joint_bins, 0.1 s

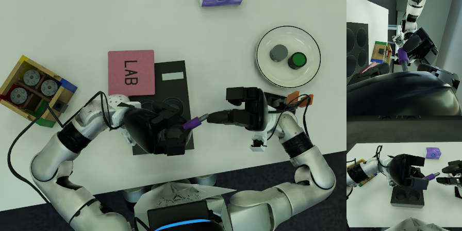R joints -12 -71 24 -9 -20 -56 -66, 205 -101 211, 0 100 -9, -10 9 99, 45, tips -30 59 130, -31 112 124, -56 44 53. L joints -67 49 -58 -6 62 -33 74, 196 -45 204, 1 -87 -49, -86 -26 44, 17, tips 22 71 121, 27 99 123, 53 41 49. Camera 154 -9 780, 12 -2 -99, -16 -99 0

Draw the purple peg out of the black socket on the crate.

128 126 128 121 129 136 133 112 128 128 128 128 128 128 128 128 128 128 128 128 128 128 128 128 0 128 128 128 128 128 128 128 128 128
